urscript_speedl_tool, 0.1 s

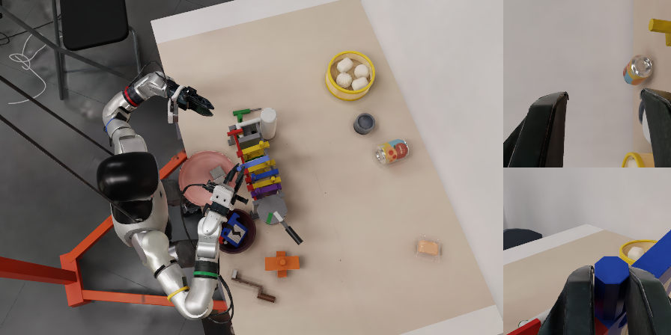R -31 1103 349, 43 -8 90, 90 3 -43, 12. L -124 1168 543, 88 9 -47, -15 98 -10, 31. Camera 1413, 0 95 30, 100 0 0

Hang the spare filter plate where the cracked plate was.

speedl(in_tool([-0.009, 0.015, 0.038, -0.07, -0.10, -0.07]), a=5) # right
rq_move(255) # right
speedl(in_tool([0.000, 0.000, 0.000, 0.00, 0.00, 0.00]), a=5) # left
rq_move(162) # left
